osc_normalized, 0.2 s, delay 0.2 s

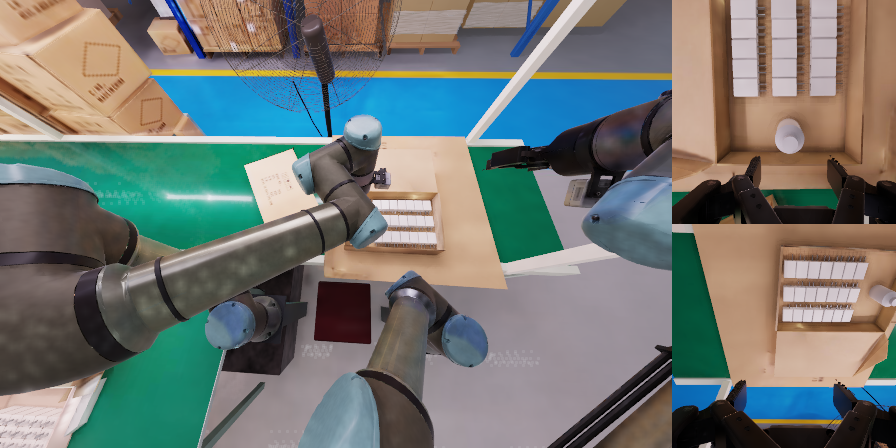R 375 -353 422, 48 2 -87, -2 100 1, 87. L 385 -30 187, -2 -2 -100, -100 1 2, 69. Camera 83 2 776, 37 5 -93, 5 -100 -4

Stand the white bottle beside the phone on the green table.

[0.000, 0.000, 0.000, 0.000, 0.000, 0.000, -0.99, 0.002, -0.002, -0.007, 0.000, 0.000, 0.000, -0.56]
